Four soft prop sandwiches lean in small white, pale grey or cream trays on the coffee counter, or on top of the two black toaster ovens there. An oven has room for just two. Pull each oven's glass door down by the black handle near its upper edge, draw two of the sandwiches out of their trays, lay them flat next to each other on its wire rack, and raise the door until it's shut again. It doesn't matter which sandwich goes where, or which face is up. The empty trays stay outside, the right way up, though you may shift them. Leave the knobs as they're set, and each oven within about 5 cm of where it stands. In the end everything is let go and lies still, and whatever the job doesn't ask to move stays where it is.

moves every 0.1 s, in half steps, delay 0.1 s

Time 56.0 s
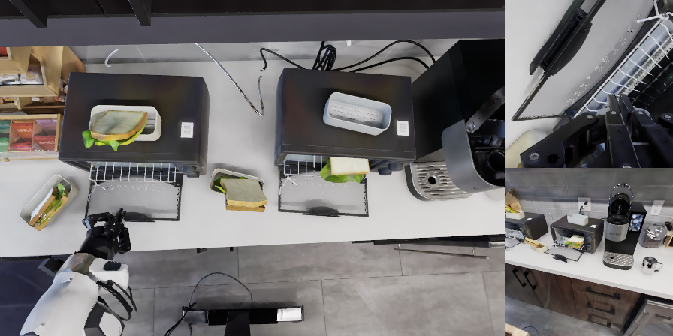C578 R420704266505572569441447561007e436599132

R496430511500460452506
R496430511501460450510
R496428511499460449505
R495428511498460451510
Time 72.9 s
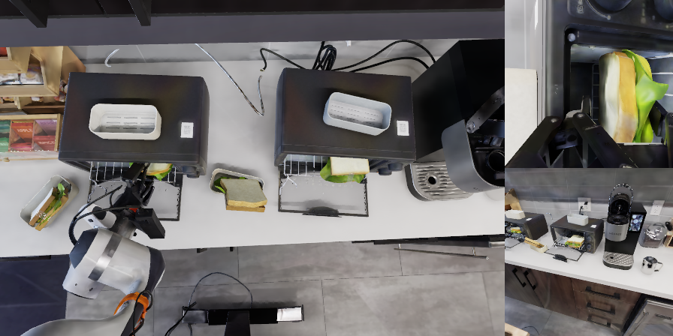C578 R438707300529534589500594465057e449597173

R496504499
R497502497
hold
hold
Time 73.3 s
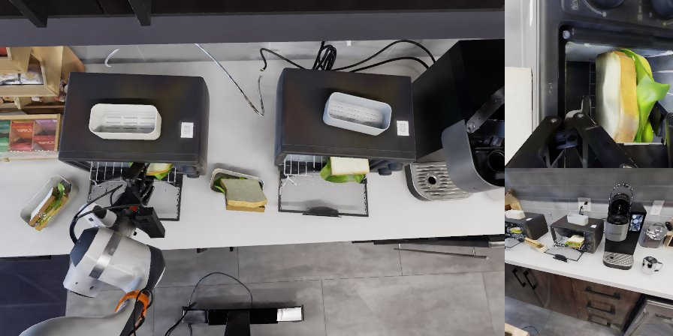C578 R437708300529534589499593464057e449598173

hold
R503496499
R503496499
hold
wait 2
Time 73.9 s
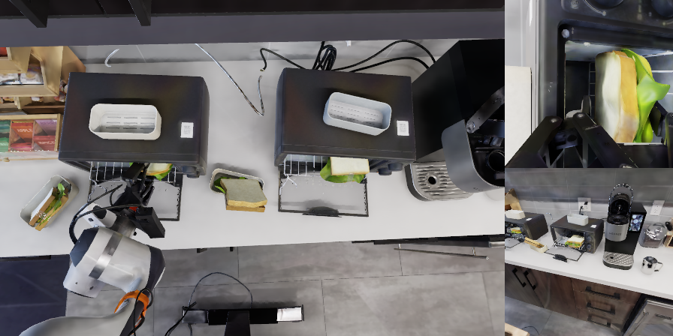C578 R437708300529534589500593464057e449598173

hold
R497498482485500502500
R492500466470500501500
R485502447457500503500
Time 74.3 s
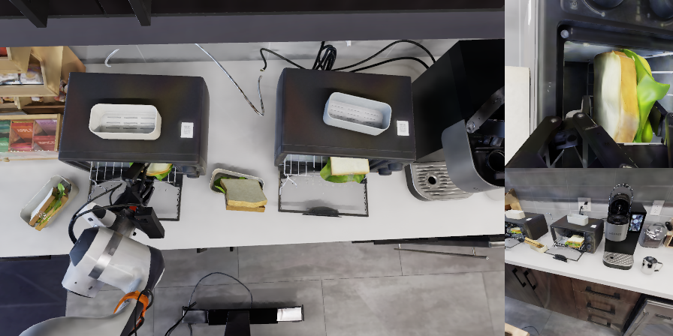C578 R437709300530537588500592461057e449597173

R485498435453500504500
R490496417461498503500
R497496401470498503500
R524482403475500505500
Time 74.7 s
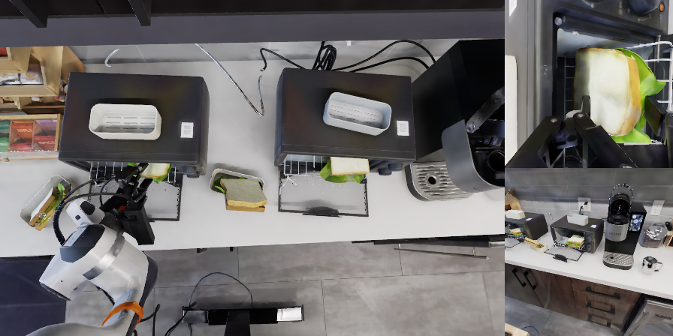C578 R434709293530554579499583444057e455592172

R548468408475502507500
R581440429472504510507
R603420444468504515507
R612420455468504515509
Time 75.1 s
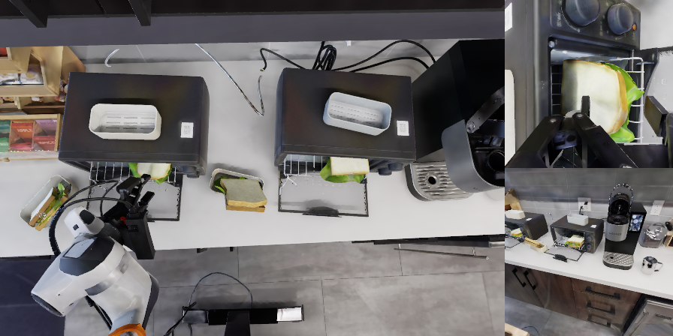C578 R439704284530563572497576435061e465583168

R612428457472504516500
R603450451477504514500
R593472445479504512500
R590494440482504509500
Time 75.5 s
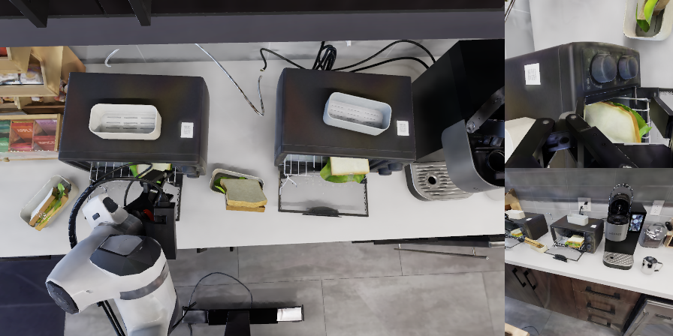C578 R454693283528572564491568427067e481575164

R590508440485504508500
R587514443489504509500
R587522443491504508500
R587526443494502506500
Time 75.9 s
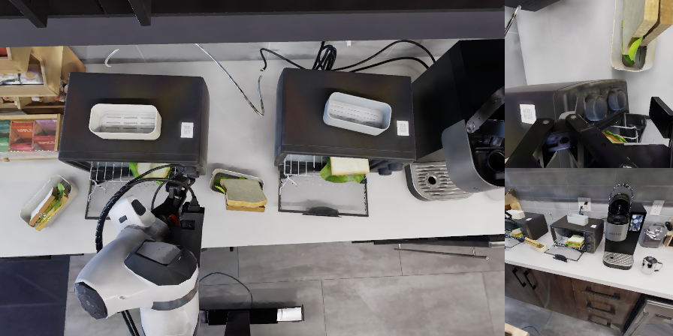C578 R469691277528577557487562423067e493571159

R584528445496502505500
R580532445
R570534449500504506500
R559534451502504507500
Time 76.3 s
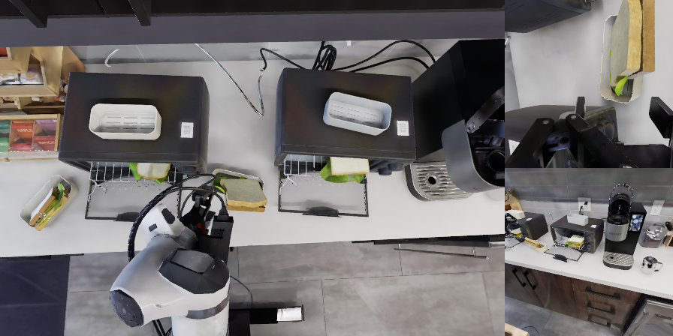C578 R482694272529578555487561421067e500570157

R547532456502504507500
R532526464502504507500
R526522470502504507500
R521520473502504507500
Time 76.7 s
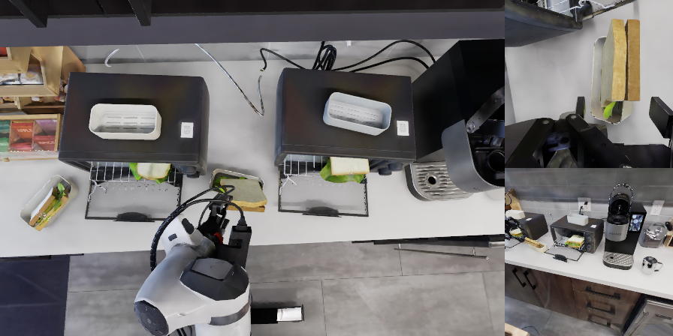C578 R489697268529578555486561422067e503570155

R520518475502504507500
R518518476502504507500
R518518476502504507500
R517518478502504507500
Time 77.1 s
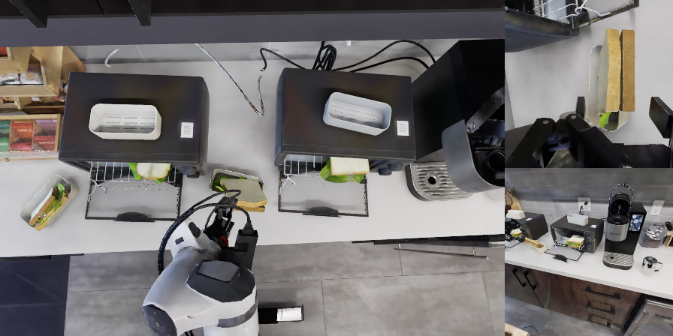C578 R493699266530578555486561422067e504570155

R517518478502504507500
R513516479502504507500
R508514481502504507500
R503512482502504507500
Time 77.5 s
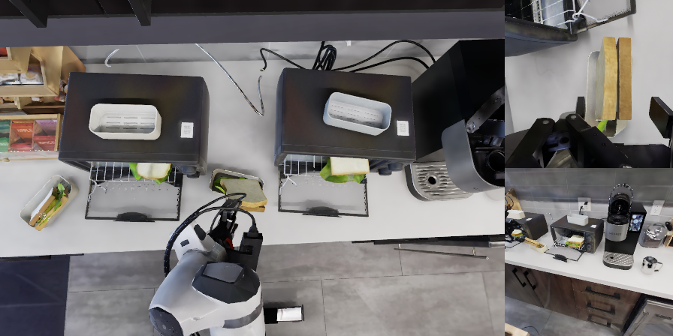C578 R495700265530578556486561422067e504570155

R501510484502504507500
R501510484502504507500
R500508485500504506500
R500508485
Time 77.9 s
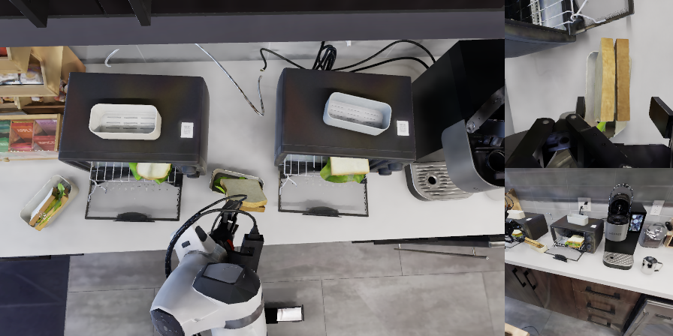C578 R495700265530578556485561423067e505570155

R499504491
R497502495
R496500499
R496500501
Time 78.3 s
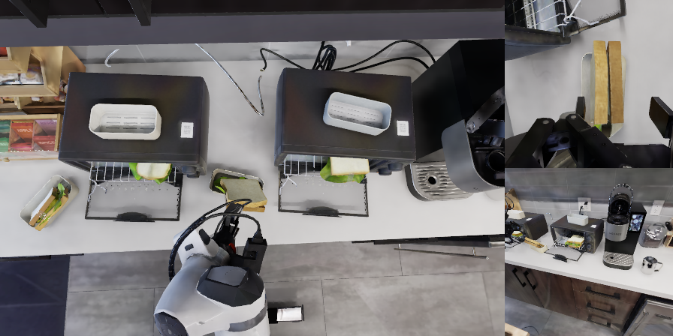C578 R496701263529578555482561423067e506570154

R497500503
hold
hold
R503500503
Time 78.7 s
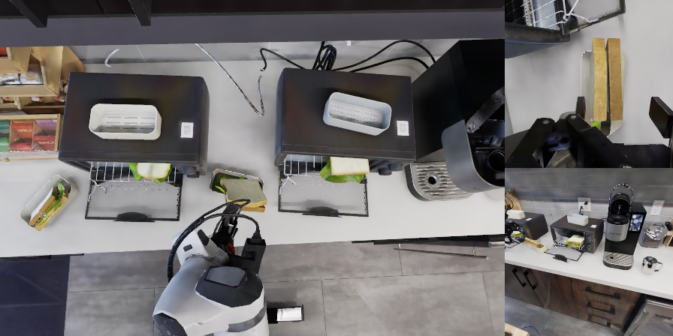C578 R495701263528578555482561423067e505570155

R503500503
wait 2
R509520518
R518540531
R523562547
R528580559
R526580558
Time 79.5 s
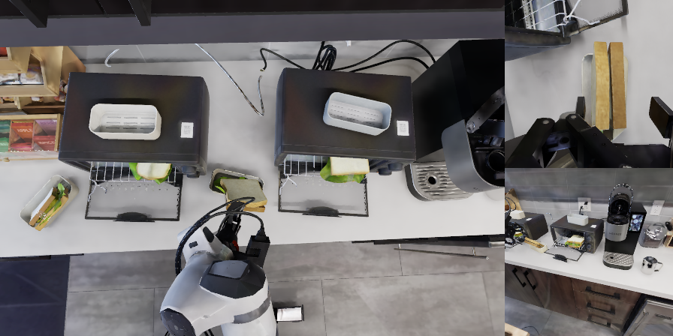C578 R497704265528578556481562423067e501571159

R523576553
R517568545
R509552532
R502538520
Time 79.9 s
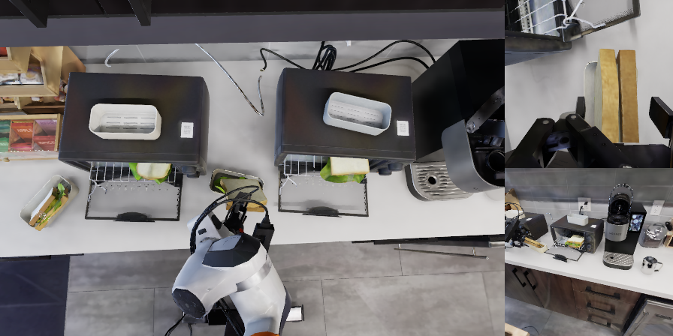C578 R501712271529577556482562424067e489576170

R498526512
R498518508
R498516506
R499516504
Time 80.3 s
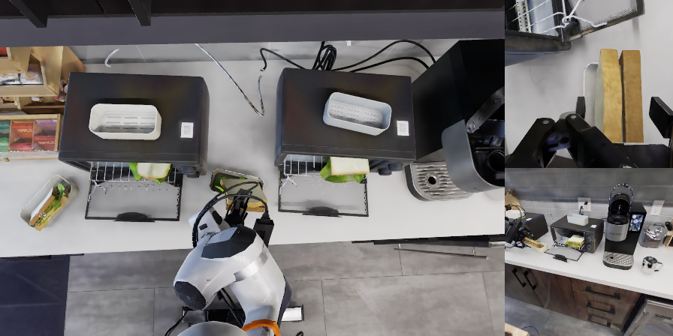C578 R501715274530577556483562424067e485578174

R499514502499500502460
R497512501499500502460
R497512501499500502460
R499510504497500501460
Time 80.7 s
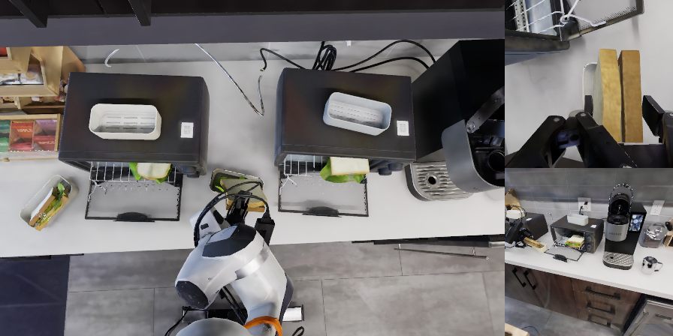C578 R502716274529578556482562423048e485579175

R499508502498500499460
R499506502498500499468
R500486492498500499474
R505466485498500499474
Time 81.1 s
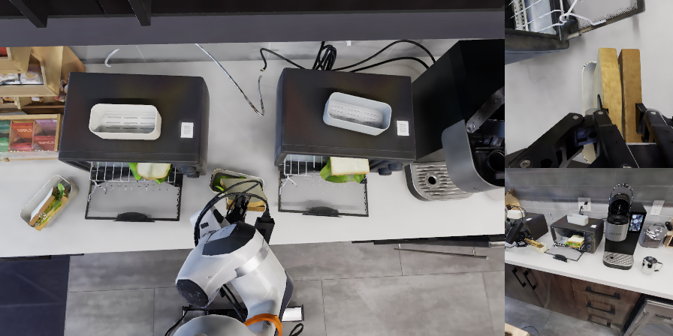C578 R501716274529578556482562423027e485579176

R509432471498500499474
R513402458
R513382443
R516376429
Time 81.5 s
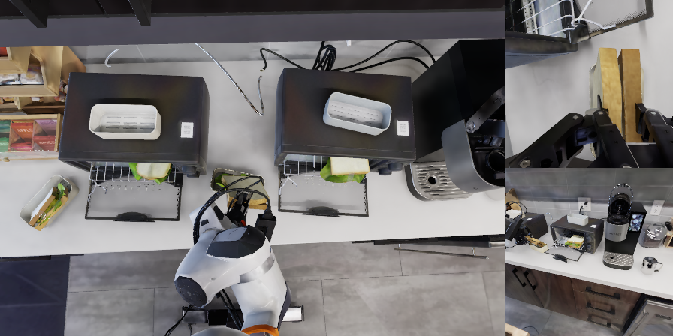C578 R503709275530577556482562424027e490576170

R509410430
R502448434494496505490
R497480442495496503490
R497500455494498500490
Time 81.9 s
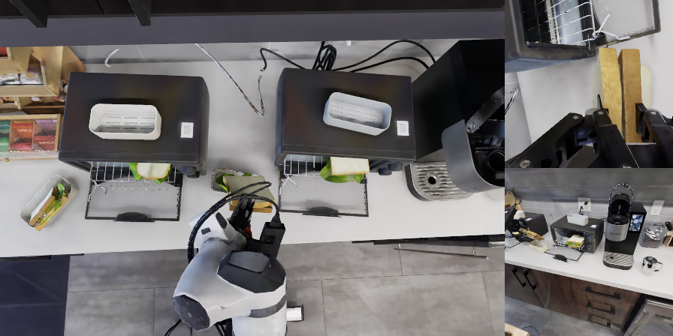C578 R505695271529577558482563425027e506570156

R498504466494500498490
R499504475495498496490
R500502479
R500498485
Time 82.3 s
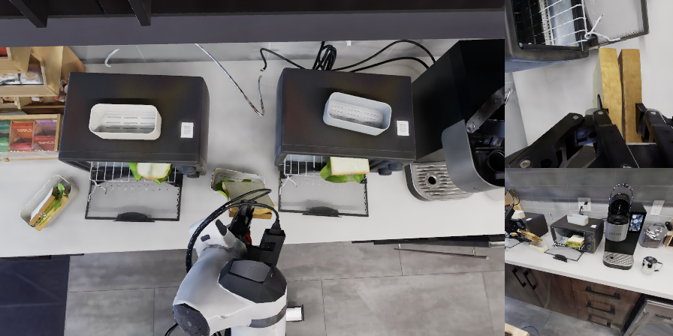C578 R504696268529577556482562424027e509570153

R500496492
R501496498
hold
hold
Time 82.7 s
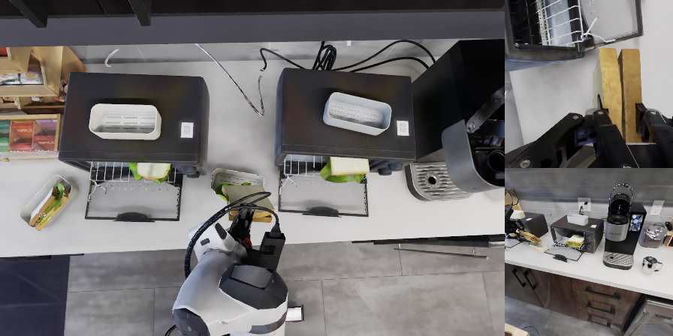C578 R504696266528578556483561423027e512570151

R501502504
R501502504
R501502504
R501502504
R501502504
R501502504
R501502504
R478484497506502495490
R452466491513504492490
R429450486520504489490
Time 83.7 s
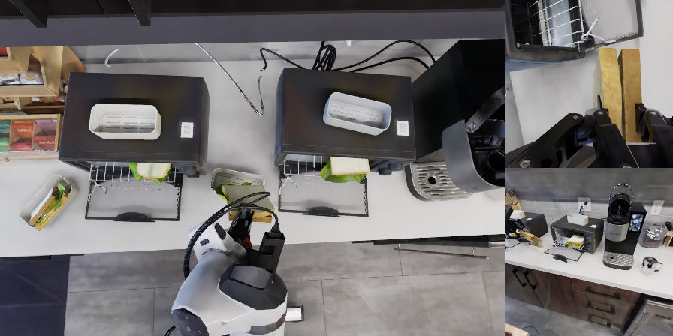C578 R504695266530577556484562423027e512570150

R413442477526504491490
R413442471528504492490
R417444470528504492490
R417450472528504492490
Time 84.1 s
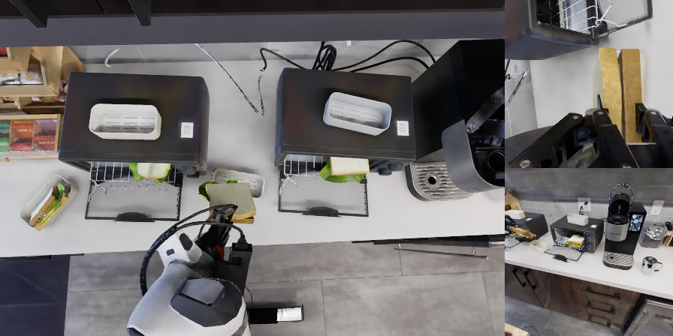C578 R493689265536570562488569429027e513570148

R414454473527504494490
R416462474525506493490
R413472475523506494490
R410480478521506492490
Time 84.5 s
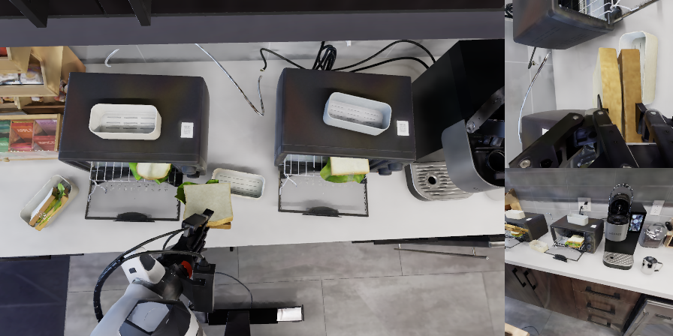C578 R478682261540559570492579439027e511569147

R413488483521506492490
R408496492521506492490
R404504497521506494490
R405508502519506493490
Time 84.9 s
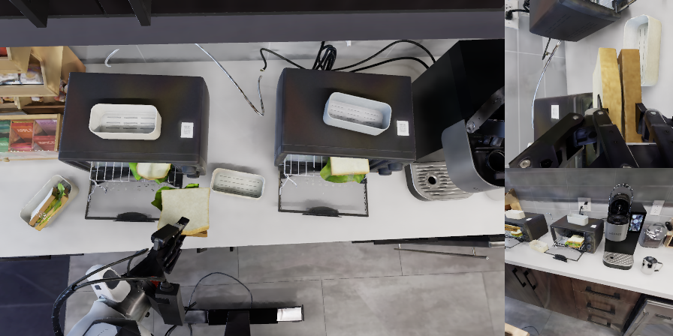C578 R465680257544551574495584445027e503569148

R404516506519506493490
R401520507519506493490
R403524508518506495490
R403530508516506495490
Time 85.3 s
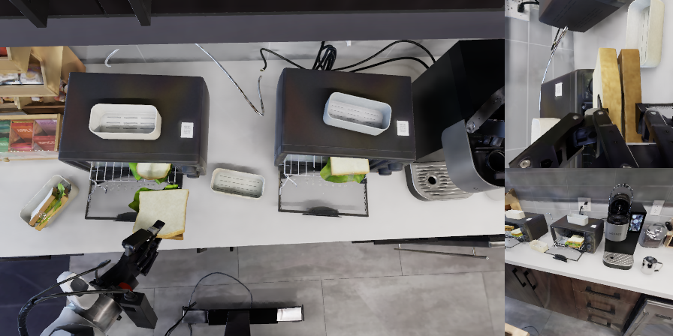C578 R452682256546545576497587451027e490570152

R403536508516506497490
R407538509514506496490
R407544509513506498490
R407546509513506498490
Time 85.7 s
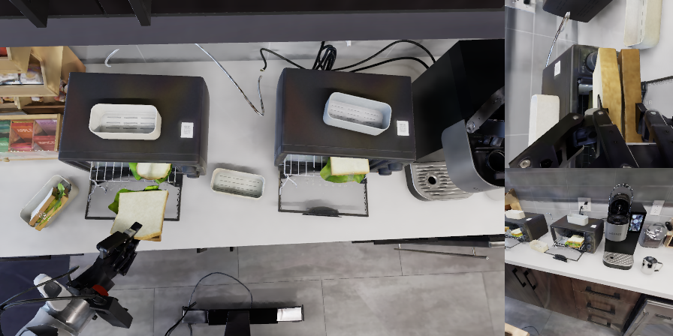C578 R438686255548540578499589455027e474574154

R411548510513506498490
R413550511511506499490
R419548510511506499490
R429544512511506499490
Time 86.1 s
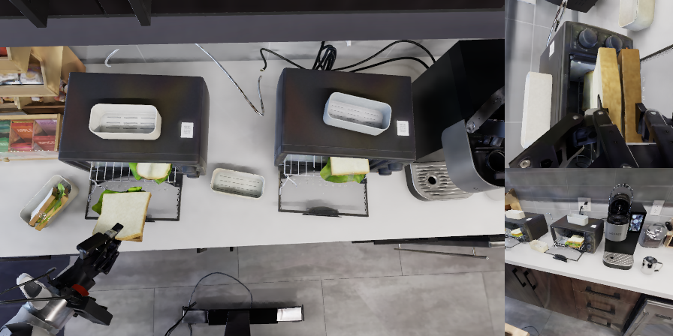C578 R426692255550537578500590457027e461581156

R440538511510506501490
R455530509508504500490
R464524508508504502490
R471520506508504502490
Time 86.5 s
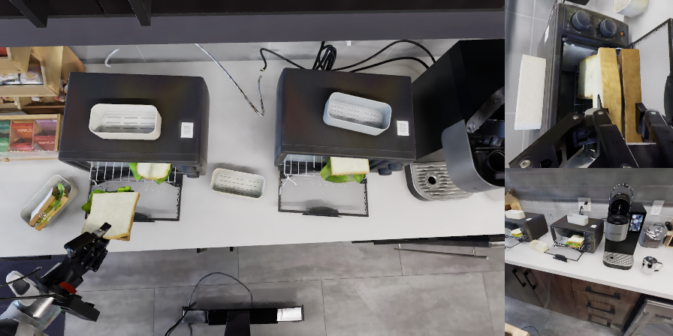C578 R417697256551534579501591459027e452587157

R475516505506504502490
R476516503506504502490
R479516502505504504490
R479516502505504504490
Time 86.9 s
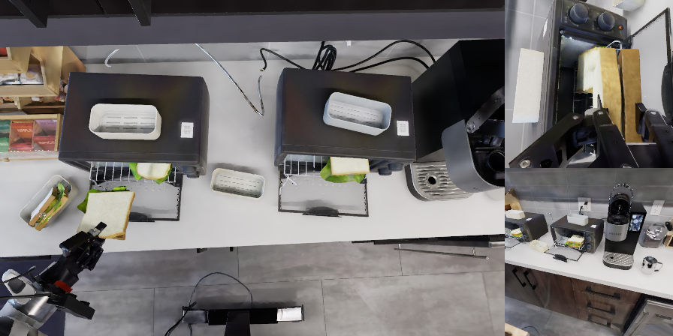C578 R414699256552533579501592460027e448590157

R480516502506504502490
R485512502506504502490
R489510501
R493508502
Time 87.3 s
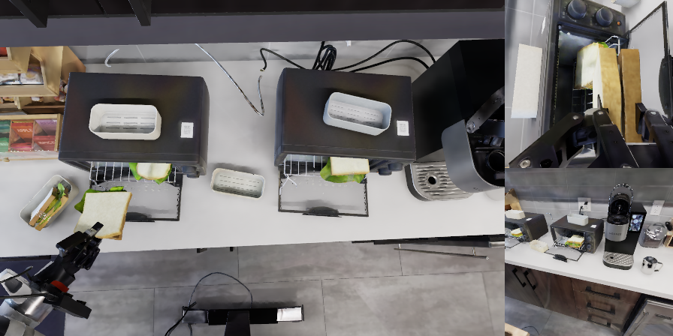C578 R412700256552533579501592461027e446592157

R497506501
R499506502
R499506502
R499506502
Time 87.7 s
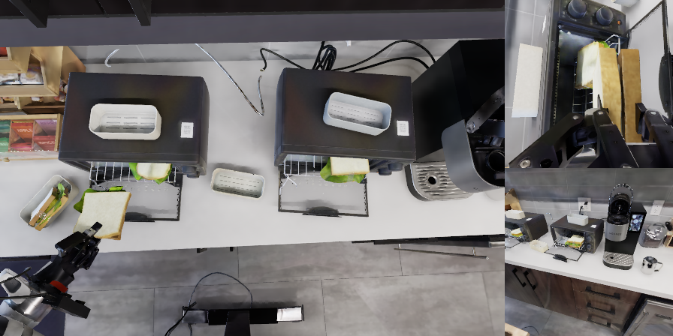C578 R411701256553532579501593462027e445593158

R501504503
R501502503
hold
hold
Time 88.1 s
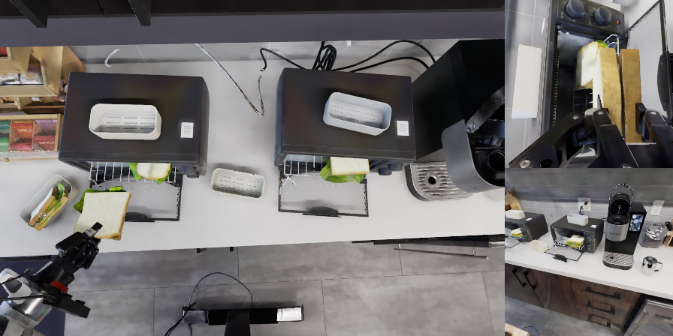C578 R411701256553531579500593463027e445594158

hold
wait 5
R501500530
R502502559
R500502567
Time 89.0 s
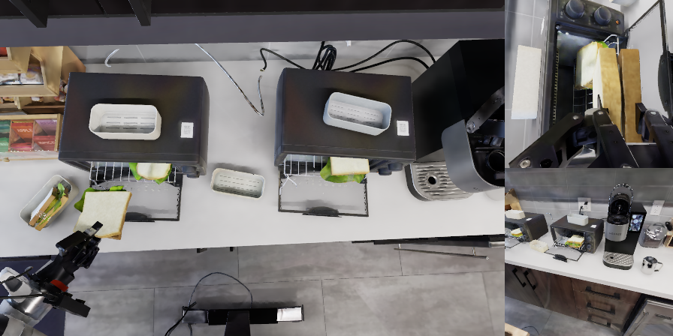C578 R411701257553532578499593463027e445594158

R498506587501496498490
R491510598501494498490
R487512588501492496490
R484516593501494496490
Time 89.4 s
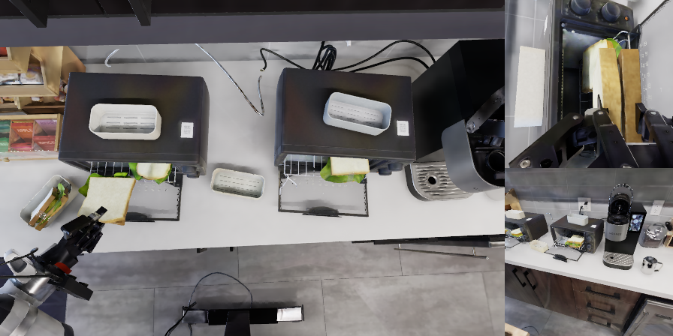C578 R413701267555531577497593465027e444597163

R482518599501498496490
R479516581
R478518577499500496490
R477522568499504496490
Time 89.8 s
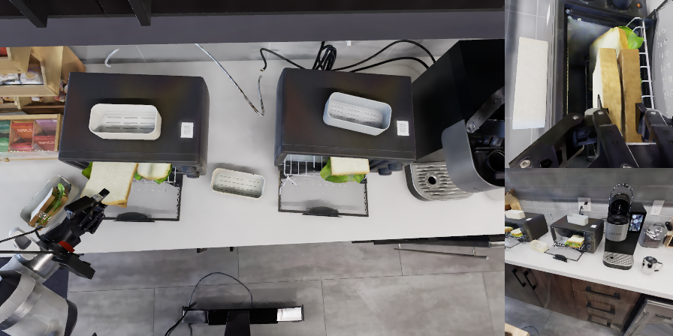C578 R413702277556530577496594467027e442601167

R475524566499508496490
R475524568499512496490
R477524568500514494490
R479522569500514494490
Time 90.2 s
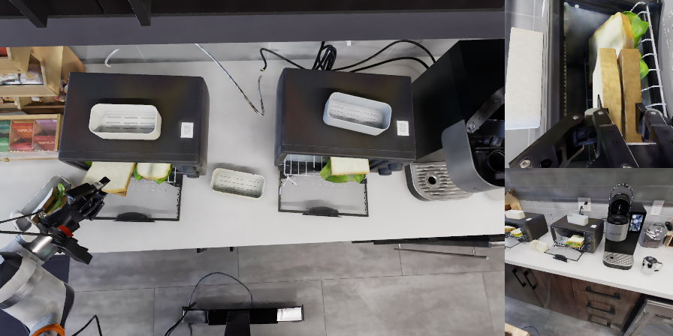C578 R411705286561530574494594467027e439610172

R478524564500514494490
R478528562500512494490
R481524548499508496490
R481520534
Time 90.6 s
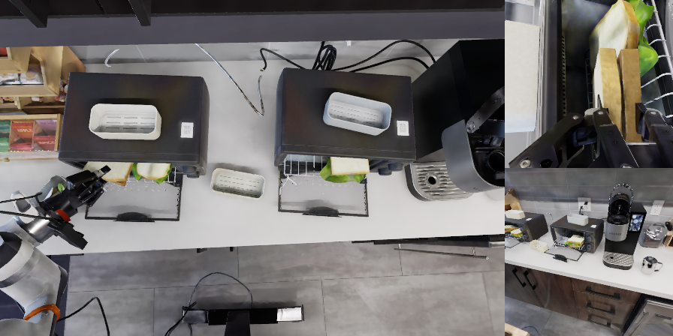C578 R410706293566529569492595469027e436619177

R483516522497500495524
R485512514497498497524
R488512511495498496524
R490508512495496496516
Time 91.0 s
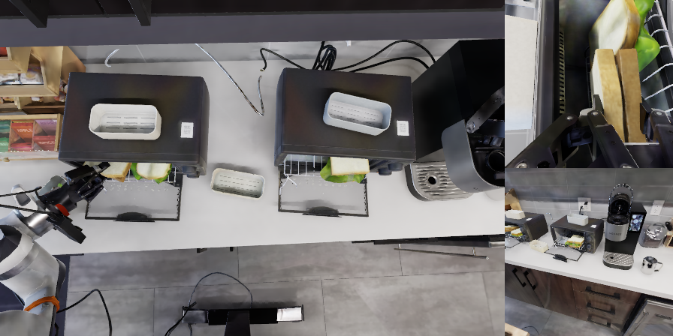C578 R409708296568528568491595470040e435625179

R485506495481496500506
R482504478470496503500
R477504459460492508500
R475502446455488511500
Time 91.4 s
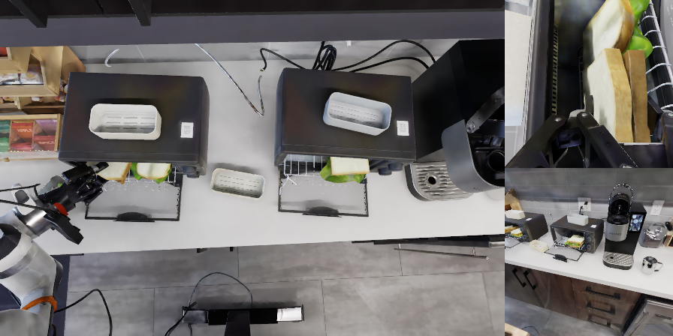C578 R408710295569532565492592462051e435626179

R483496455463488511500
R493494450472484508500
R499496449479482506500
R505502445482482505500
